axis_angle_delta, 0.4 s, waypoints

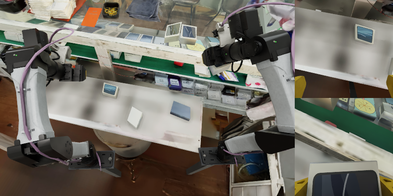R 308 -229 372, 62 9 -78, 21 -98 4, 65. L 277 351 320, 46 -1 -89, -3 -100 0, 94. Camera -141 41 849, 50 0 -87, -3 -100 -1

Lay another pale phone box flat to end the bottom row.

right position: 13.5 -4.8 1.7; rotation: 0.08 -0.25 -0.96 24.7; gripper: 4.9
left position: 0.0 0.0 0.0; gripper: 9.4
